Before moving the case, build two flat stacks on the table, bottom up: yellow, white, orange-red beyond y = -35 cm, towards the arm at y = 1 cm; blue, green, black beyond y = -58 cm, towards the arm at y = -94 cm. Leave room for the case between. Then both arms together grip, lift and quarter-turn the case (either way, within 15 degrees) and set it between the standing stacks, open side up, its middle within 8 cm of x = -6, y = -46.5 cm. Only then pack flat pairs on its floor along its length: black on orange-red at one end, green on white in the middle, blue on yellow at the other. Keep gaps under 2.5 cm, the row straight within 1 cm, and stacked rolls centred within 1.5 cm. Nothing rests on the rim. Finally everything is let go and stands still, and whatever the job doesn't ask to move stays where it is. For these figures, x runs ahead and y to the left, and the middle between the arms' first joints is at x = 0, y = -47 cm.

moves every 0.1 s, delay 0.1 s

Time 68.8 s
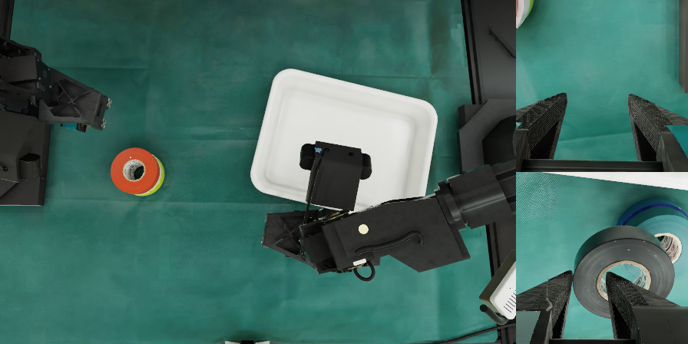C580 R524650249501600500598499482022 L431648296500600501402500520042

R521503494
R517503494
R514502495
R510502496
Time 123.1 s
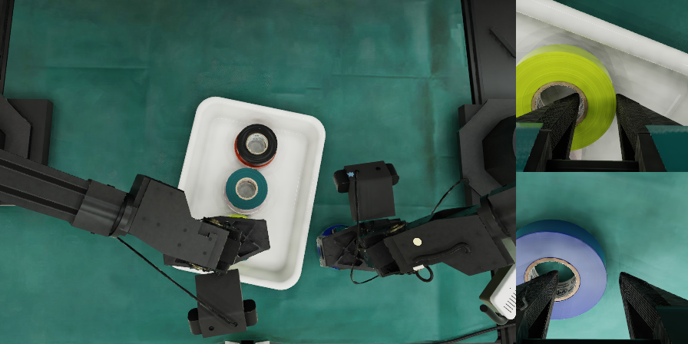C580 R545667247500600500599500514042 L488665248501600500401501485024

L500505500
L499506501
L499503500
R500500501500500500467 L499502500500500500515
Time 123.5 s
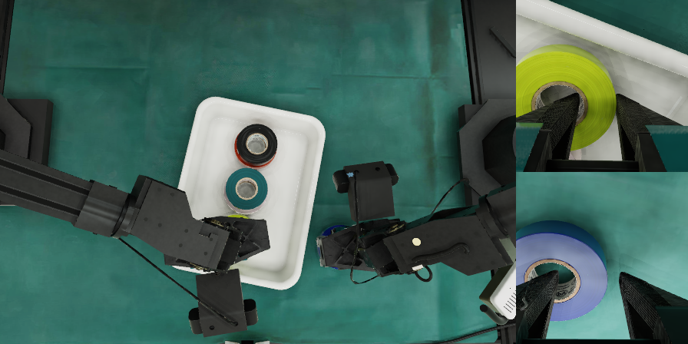C580 R545667247499600500599500514042 L488666248501600500401501485024

R500500501500500500467 L499501500500500500515
R500500500500500500480 L499501500500500500511
R499500500500500500487
R499500500500500500487
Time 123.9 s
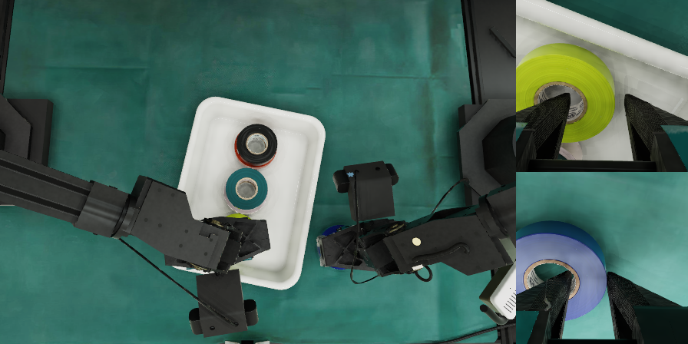C580 R545667247500600500599500514023 L488666248502600500401502485037

R499500500500500500487
R497486499499500501490 L502484500499500499500
R494472498499500502490 L504467499499500497500
R492451496498500503490 L495449499499500497500
R490435495498500504490 L487437498498500496500
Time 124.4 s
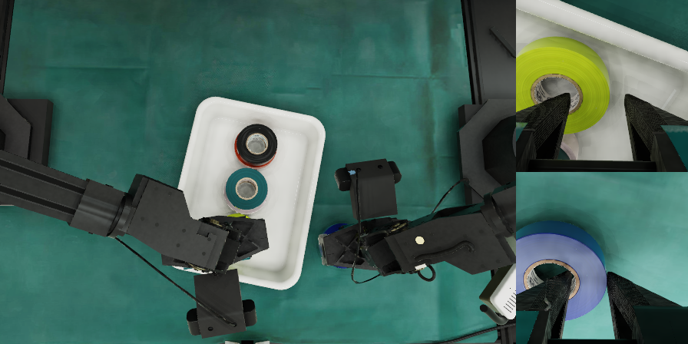C580 R545661247500600501599499514023 L487660249501600500401501484037

R478449498498500503490 L476446498
R465468501 L469459499499500499500
R457481503499500502490 L467469500
R456490503 L468473500500500501500
